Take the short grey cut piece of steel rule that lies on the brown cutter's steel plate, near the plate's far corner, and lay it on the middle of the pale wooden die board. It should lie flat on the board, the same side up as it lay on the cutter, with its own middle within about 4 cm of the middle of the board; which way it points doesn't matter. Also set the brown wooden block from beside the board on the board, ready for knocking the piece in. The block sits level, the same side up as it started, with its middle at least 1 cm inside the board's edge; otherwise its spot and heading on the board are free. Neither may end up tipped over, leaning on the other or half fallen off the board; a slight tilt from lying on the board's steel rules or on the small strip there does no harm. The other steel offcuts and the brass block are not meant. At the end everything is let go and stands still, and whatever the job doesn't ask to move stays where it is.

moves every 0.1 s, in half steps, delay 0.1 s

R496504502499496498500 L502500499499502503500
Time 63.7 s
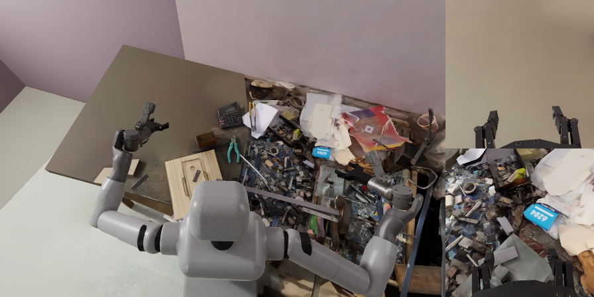C562 R633753368461559571589503546073e619730255 L422756431524559577595500470073e384744310

R494510506498492496500 L504502500496506505500
R488522511498484492494 L509504500491512509500
R485530515499478489494e519458519 L511504499489518513500e481442519
R483534519498474488491e525446530 L520506498486524517500e483432527
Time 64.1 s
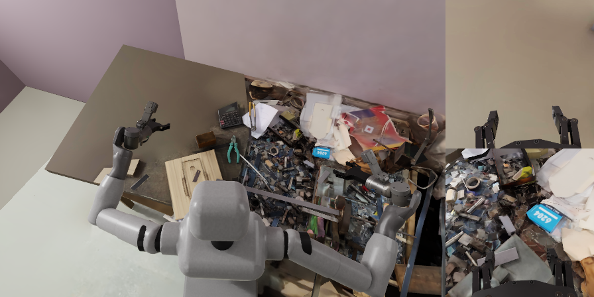C562 R631756370457560568584499554069e620728257 L424758430527563573593503463073e383740312

R485542518495470482494 L519506501485524519500
R486536517495468482491 L533508498485526518500
R487528514497470481494 L542508498485528518500
R491522512497470479492 L553510496484528516500
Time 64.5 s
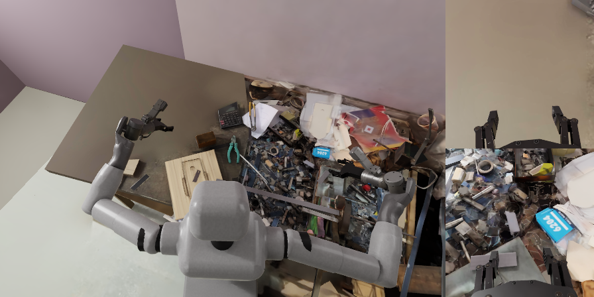C562 R628762374451567557570490571059e625718265 L430760429531575559583509445073e382729320

R492520511497470479494 L559510495484526516500
R494514510498472480492 L565512494484526516500e526450552
R496514505498474480495 L569512492485524515500e532448551
R499510503499484485500 L545506496490516510500
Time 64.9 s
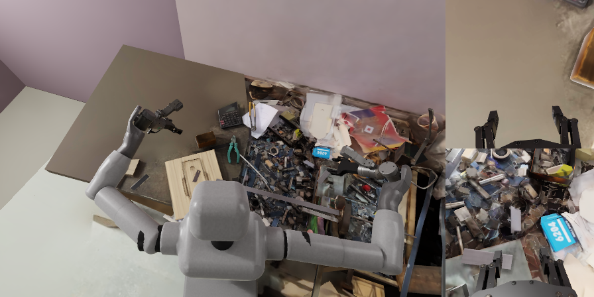C562 R626765376451574546551481584050e627712273 L442763427532585543570510429073e387721330

R501506502498484488495 L547508495490516510500
R498506501499478485495 L557512492489518513500
R499506503499482485500 L561510490490516510500
R500506500499482485495 L556510490489516513500
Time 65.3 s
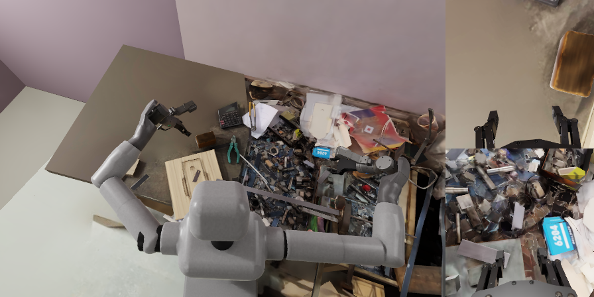C562 R625766377453579539536477590045e627708278 L454765426530590532559508420073e394714338

R501506497499478482500 L560514488485518515500e556454545
R500504500500482487500 L556510490489516513500e551456536
R500504500499480485500 L548506492488516516500
R501506497499478482500 L550508487485518515500
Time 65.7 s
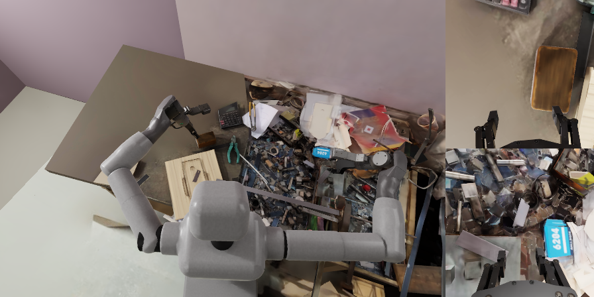C562 R625766377457584533520474594041e627706281 L465768423524595519549505413073e404707346

R499502498500482487500 L541504491491514512500
R498502496499480485494 L528504494492512511500
R499502498499476482494 L528504494491514512500e556456515
R496500500500482488500 L524502494494512510500e550456512
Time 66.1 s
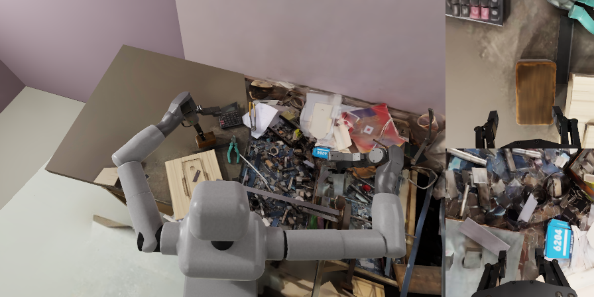C562 R626767376463589526503473596038e627704284 L474770420518598508538501408073e415701351

R497500499499480485500 L507498501499508510500
R500502496498472480500 L504500500497506506500
R496500497497468479500 L506500499
R497502495497468479500
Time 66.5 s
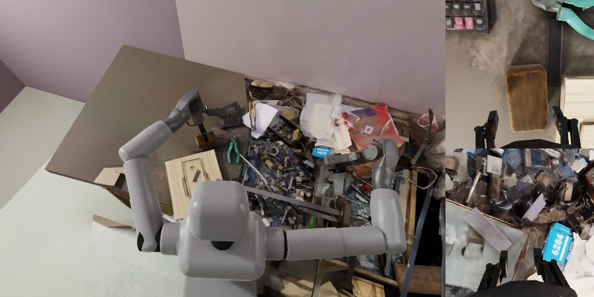C562 R626768376471594519483475595036e627702286 L476770419513599504533500405073e423695353

R497502495496468480500 Le510476497
R497504495496468480500 Le510472497
R496504493494468481500 L492498507
R497506490494468481500
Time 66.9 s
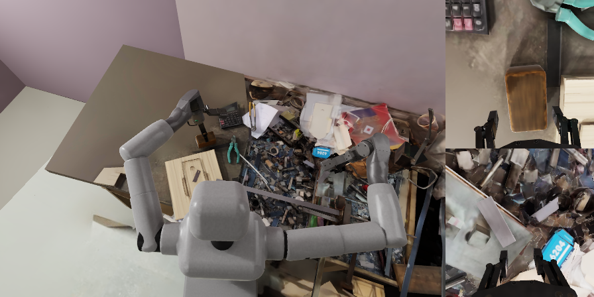C562 R625768375482598511458482589036e626699290 L477770419513599504532500405073e424693352

R498504492494468481500
R496506493492468481500
R498504492493472483500 Le510474497
R498504492492476486500 Le511474496
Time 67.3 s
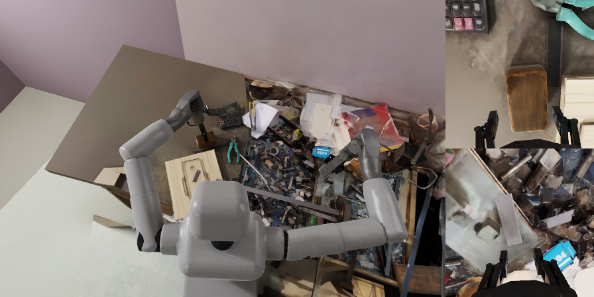C562 R625770373494600504437493577036e625696293 L477770419514599504532499405073e424692352

R499504494494482489500e492470514 L491496505
R499502498497488495500e491470509 L500500500
hold
hold
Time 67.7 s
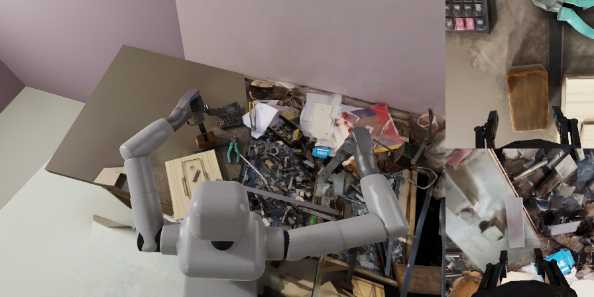C562 R625770372499600500428499570036e624692295 L477770419513599505532500405073e425690352

hold
hold
hold
hold
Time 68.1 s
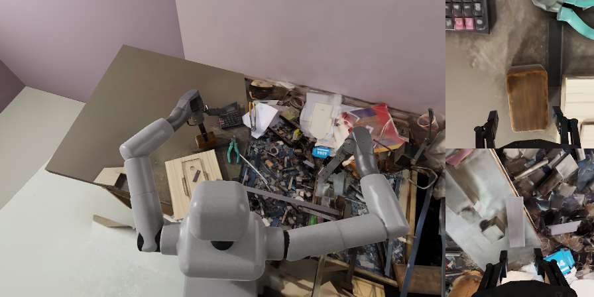C562 R625770372500600500428500569036e624692295 L476770419513599504533500405073e425690352

hold
R501504497 L501502497
R500506496 L502504495
R499510494 L502508492500502500500
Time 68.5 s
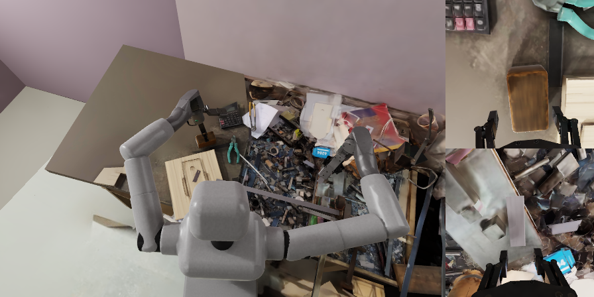C562 R625770372500600500428500569036e624691295 L477770419513599505532500405073e425690352

R499512494499500498500e496484500 L500510491
R499512494e495478503 L500510491
R503506496 L501512493e504490498
R499508498 L500514496500502500500e506490499
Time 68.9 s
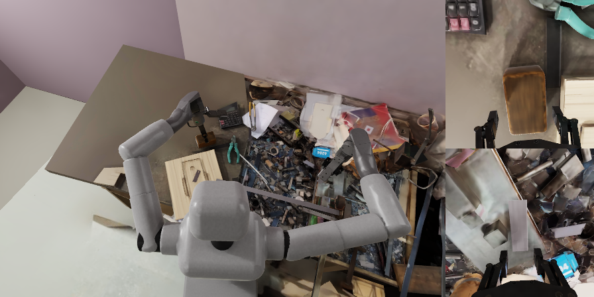C562 R626773371500600500428500569036e623690295 L477772418514599505532500405073e424690352

R497508499 L495512498
R498510496 L500512496
R499512498e494484506 L500514496
R496512497e492480507 L500514496
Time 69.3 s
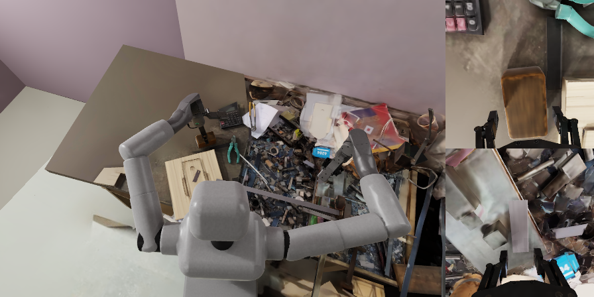C562 R626774371500600500428500569036e623689295 L477774418513599506531501405073e425689352

R501506497 L501514497
R499508498 L501514497
R499510498 L501512497
R499510498 L501512497
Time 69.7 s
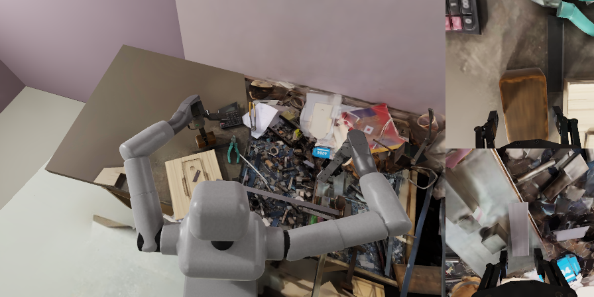C562 R626775371501600500428500569036e622687296 L477776418513599505531501405073e425690352

R497508499 L499514498
R499506498 L499514498e507496501
R499506498 L501512497e507494501
R497506499 L496508500
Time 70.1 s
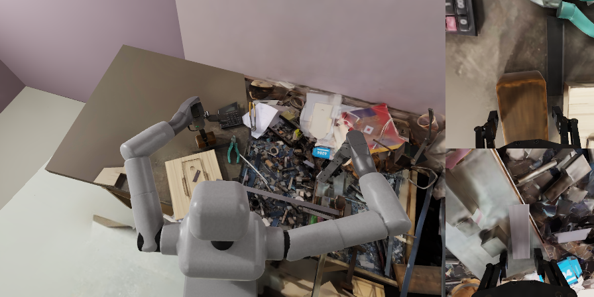C562 R626777371501600500428501569036e622687296 L477779418513599505531500405073e425691352

R497508499 L499504498
R497508499
R499508498 L499504498
R500500500 L500500500
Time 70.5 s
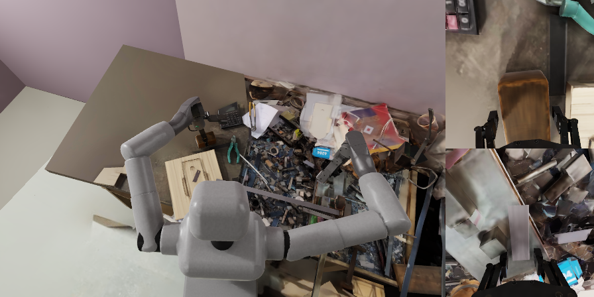C562 R626777371501600500428500569035e622687296 L477779418513599505531501405073e426690352

hold
hold
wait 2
R500504500
R500508500
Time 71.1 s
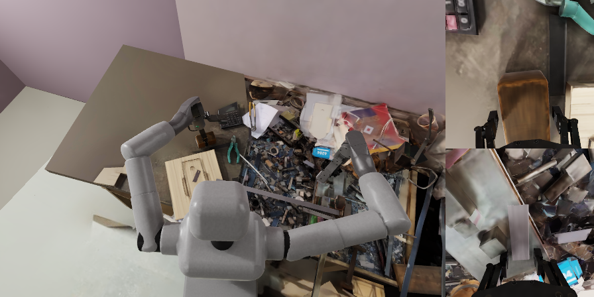C562 R626777371501600500428501569035e622687296 L477779418513599505531501405073e426690352

R500506500500500500465 L500500500500500500460
R499506498500500500465 L500500500500500500460
R501504497500500500478 L500500500500500500460
R501504497500500500478 L500500500500500500460
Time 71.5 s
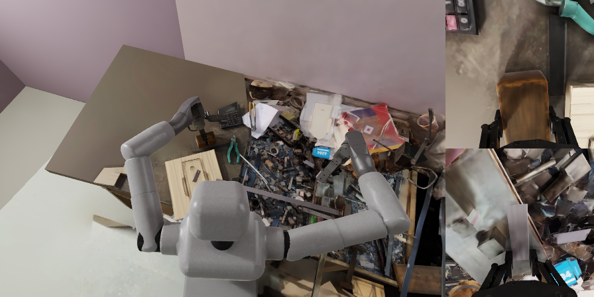C562 R625778372500600500428500569023e622687297 L477779418513599505531501405056e426690352

R501504497500500500478 L500500500500500500460
R501504497 L500500500500500500460
R501498497 L500494500
R501494497 L500490500
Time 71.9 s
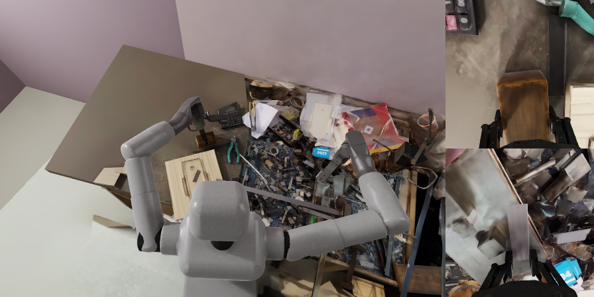C562 R626778371500600500428500569023e622687297 L477779418513599505531501405056e426690352

R499482498 L501474502
R497472499 L501464502
R498468501 L499458503
R498468501 L499458503
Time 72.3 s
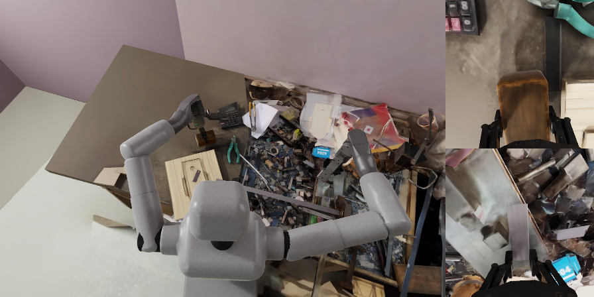C562 R626774371501600500428501569023e622687296 L477774418513599504530500405056e426688351

R499476503 L499468503
R499482503e492478502 L499478503
R498490501e492480502 L498490501
R501494502 L499494503
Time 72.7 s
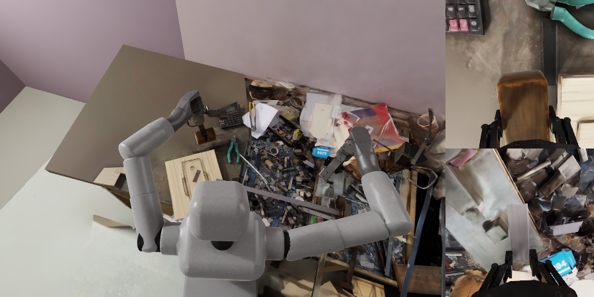C562 R626770371500600500428500569023e622684295 L477769418513599505530500405056e426685351

hold
hold
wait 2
R497498499 L503498496502506499490
R495496498503502501490 L502498492500512500490
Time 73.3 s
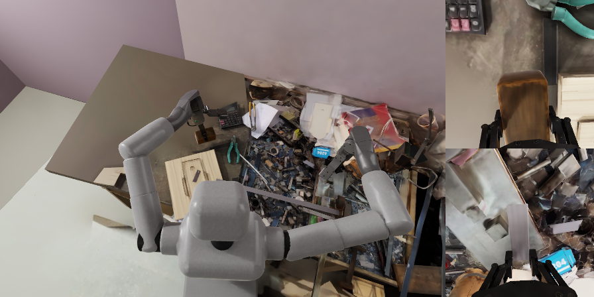C562 R626769371501600500428500569023e621684295 L477769418513599505530501405056e426685350

R487490498504506503490 L503500485500522500490
R485484497506506503490 L505500479500532500490
R478480498508506507490 L505500472500538500490
R474480498509508509490e503494471 L504500473500538500490
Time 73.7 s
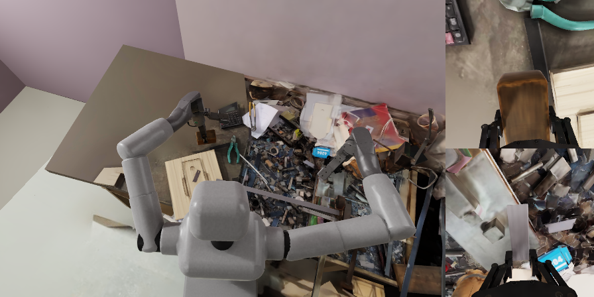C562 R623767371498600504431496572023e622684292 L478769415514599503511501401056e426683350

R472480499512508509490e502490470 L504500473498538501490
R476480497511508508490 L504500473498538501490
R472484499510508510490 L505500472500538500490
R470486500510508510490 L505500472500538500490
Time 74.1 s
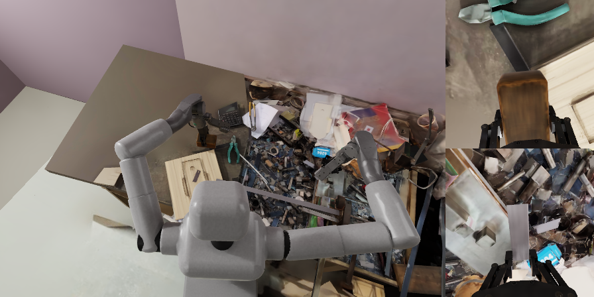C562 R618763370492599511436487576023e623685285 L479769409513599499482501402056e424681348

R468486499510506510490e497490474 L504502473498538501490
R466486500510506510490e494474476 L504502475497538499490
R475486496509508509490 L506500474499540498490
R467488498508506511490 L505500472500540500490
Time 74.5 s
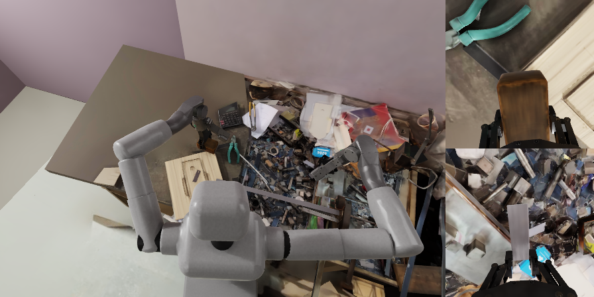C562 R612761370486597518442477578022e624685280 L480769404512599494455500411056e424680348

R462488500509506513490 L507498471500538500490
R462488500509506513490e494488476 L508500473500538500490
R458490498509506513490e494488476 L506500474499538498490e506486494
R455490497508506511490 L507500471499538498490e506484494
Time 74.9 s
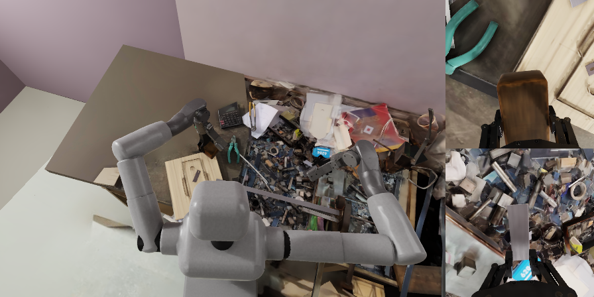C562 R604759370477594526449466579022e623684275 L481769399510599491431500427056e423679347

R448492496508506514490 L506500474501538502490
R443492497508506514490 L508500473500540500490
R438494495508506514490e500510479 L507500471500540500490
R434494495506506515490e504518482 L507500471500538500490
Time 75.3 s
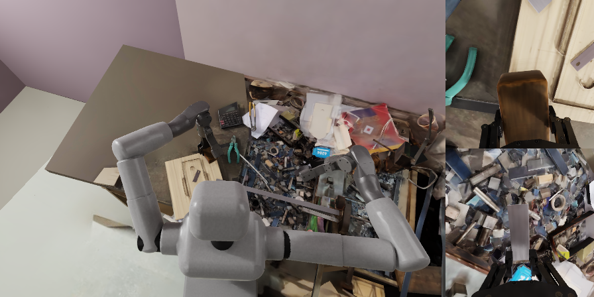C562 R593758370470590532457457579022e622682271 L482769394507599489413500450056e424677346

R428492498506504515490 L506508478497530499490
R427494496504504511490 L505516484499522498490e513492500
R426498495501502511490 L504522491500510500490e513494500
R424498494500502509490 L499522494
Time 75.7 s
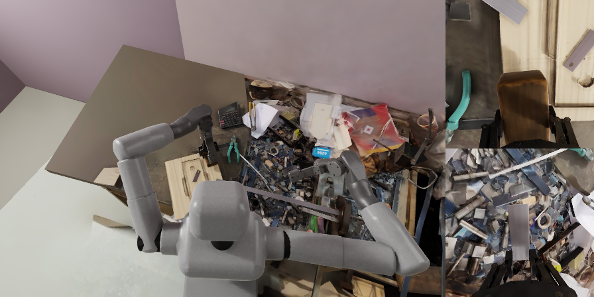C562 R579757369463585537465451579022e623685269 L483771390505599488405501468056e425676346

R451496497 L501516497
R450498495500498504490e509530509 L500510496
R436500496498500505490e514542517 L501506497
R446498497 L501506497
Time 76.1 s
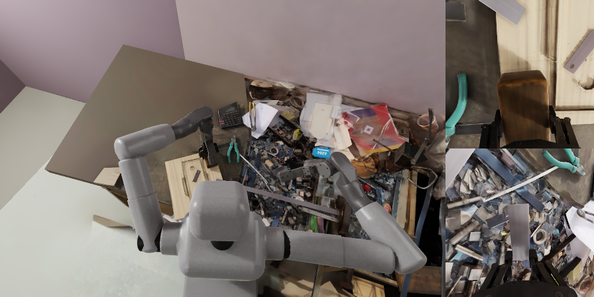C562 R568757369460584537469450580022e624689271 L483773390504599488405500468056e426677347

R448498496499498503490 L503504496
R436500496496500502490 L503502496
R443500495 L503502496
R441498496499498503490 L502502499499502498517
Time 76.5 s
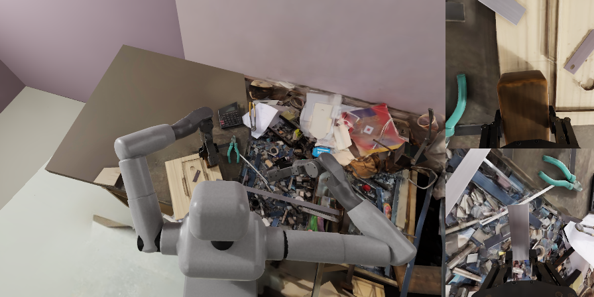C562 R557757368459584536470451581022e626700277 L483774390504599488405500468056e426677347

R434500495496500502490e496628564 L502502499499502498517
R441494496 L500500500500500500514
R440492499499498503490
R436502496494500497490
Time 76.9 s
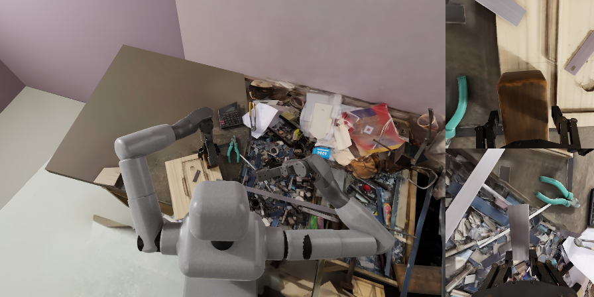C562 R547757367459585534471453583022e626718287 L483774390504599488405500469071e426677347

R443496495e486524553
R446494497499496498490e486502553 L500492500
R442500498496498493490 L500486500
R449498494 L501488502
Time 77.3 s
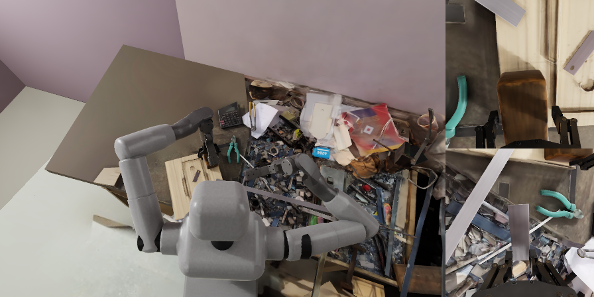C562 R535758366461587530470457585022e622725300 L483773390504599488405500469071e426676346

R453498498496496497490 L496476502
R441504496492500493490e473466576 L494462501
R451502497494498494490 L496466505
R452500499496496493490 L483472511500496500500
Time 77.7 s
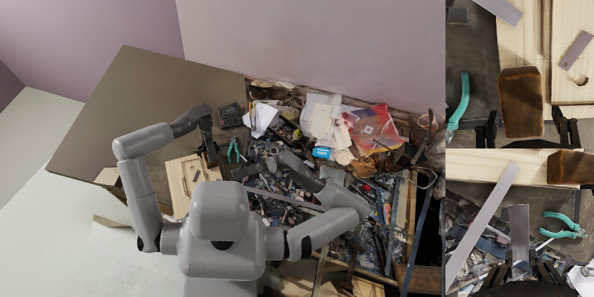C562 R524759365463589525467462587022e616723314 L482768390504599487405500469071e425674345

R437506498493498490490 L467470515500494500500e490482485
R442504498494498489490 L466472516502494499500e490480485
R443504497494496489490 L453482523502492499500
R437508493492496489490 L440488528500490500500
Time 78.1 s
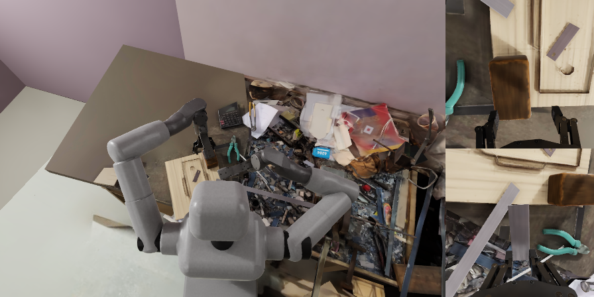C562 R513760364468593520465469588022e608717328 L477763392505599488406500466071e422672343

R434510492491498487490 L434490529500488500500
R435514494490498485490 L436492528500490500500
R434516495491496484490 L434494529500490500500
R434516495491498484490 L432496530500488500500
